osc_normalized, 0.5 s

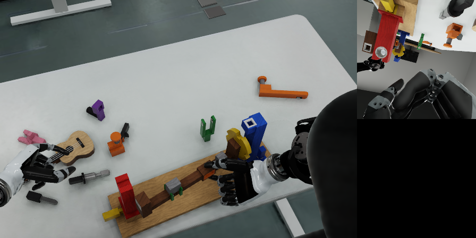R 358 9 94, 71 70 -8, -9 -2 -100, 27, tips -46 122 179, -52 173 196, -52 124 145, -72 130 134, -91 136 124. L 424 293 154, 16 -97 -19, 94 21 -28, 47, tips 51 105 186, 54 186 196, 55 125 144, 76 130 135, 96 133 126. Camera -14 172 858, 56 -15 -82, -26 -97 0

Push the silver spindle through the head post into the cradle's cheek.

[-0.004, -0.005, -0.004, -0.002, 0.002, -0.001, 1.00, 0.000, 0.000, 0.000, 0.000, 0.000, 0.000, 0.000, 0.000, 0.000, 0.000, 0.000, 0.000, 0.000, 0.000, 0.000, 0.033, 0.029, -0.177, 0.268, -0.009, -0.110, -0.12, 0.000, 0.000, 0.000, 0.000, 0.000, 0.000, 0.000, 0.000, 0.000, 0.000, 0.000, 0.000, 0.000, 0.000, 0.000]
